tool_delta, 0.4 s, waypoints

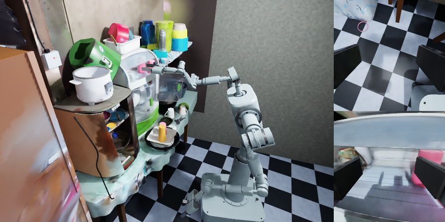R -183 577 1661, -94 0 33, 33 0 94, 88. L 121 1450 912, -50 86 5, 14 2 99, 88. Base. Camera 1238, 0 52 85, 100 0 0

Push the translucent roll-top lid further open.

R497501521493500500500 L500500500 B500500500
